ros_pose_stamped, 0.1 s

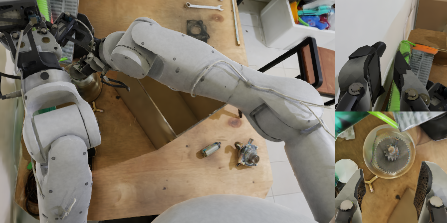R 501 204 212, 33 45 -83, 87 -49 8, 54. L 487 304 419, 95 31 0, 31 -95 0, 8. Camera 151 192 848, 29 -30 -91, -9 -96 28
right_pose: {position: {x: 0.5011, y: 0.2045, z: 0.2122}, orientation: {x: -0.821, y: -0.492, z: -0.268, w: 0.114}}
right_gripper: {position: 0.0535}
left_pose: {position: {x: 0.4872, y: 0.3043, z: 0.4190}, orientation: {x: -0.698, y: -0.111, z: -0.698, w: 0.111}}
left_gripper: {position: 0.0076}

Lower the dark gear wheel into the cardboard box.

right_pose: {position: {x: 0.5025, y: 0.2081, z: 0.2057}, orientation: {x: -0.813, y: -0.503, z: -0.270, w: 0.117}}
right_gripper: {position: 0.0541}
left_pose: {position: {x: 0.4872, y: 0.3044, z: 0.4189}, orientation: {x: -0.699, y: -0.111, z: -0.698, w: 0.111}}
left_gripper: {position: 0.0067}
